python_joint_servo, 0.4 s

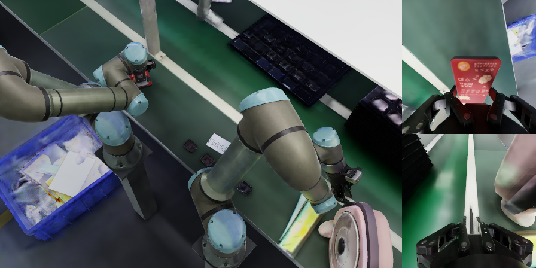R joints 64 -69 135 -173 -120 -121, 428 -468 21, 0 -56 -83, -100 -2 1, 28. L joints 79 -121 158 -137 -65 -69, 270 457 77, 21 38 -90, -87 49 0, 83. Camera -274 -411 1418, 34 32 -89, 69 -73 0
right.servo_j([1.118, -1.206, 2.348, -3.019, -2.092, -2.120])
right.gripper.move(0.028)
left.servo_j([1.378, -2.105, 2.761, -2.391, -1.142, -1.202])
left.gripper.move(0.083)

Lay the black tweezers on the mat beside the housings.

right.servo_j([1.118, -1.191, 2.350, -3.039, -2.093, -2.120])
right.gripper.move(0.000)
left.servo_j([1.119, -1.816, 2.519, -2.130, -1.142, -1.915])
left.gripper.move(0.061)
